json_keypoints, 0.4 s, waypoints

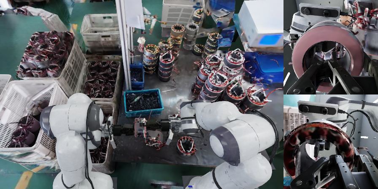R 321 44 231, 2 100 -2, -8 2 100, 24. L 328 63 147, -1 -100 2, -1 -1 -100, 48. Camera -99 47 1163, 57 -1 -82, -2 -100 -1
{"right": {"points": [319.2, -76.2, 232.4, 323.3, 43.4, 208.4, 319.7, 44.1, 252.7]}, "left": {"points": [329.4, 182.8, 145.5, 327.4, 62.3, 113.4, 328.1, 63.3, 181.1]}}

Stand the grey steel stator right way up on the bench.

{"right": {"points": [318.9, -75.4, 237.2, 322.5, 44.5, 227.0, 320.7, 44.6, 247.3]}, "left": {"points": [328.9, 187.7, 144.3, 328.5, 67.6, 94.2, 328.4, 67.7, 194.5]}}
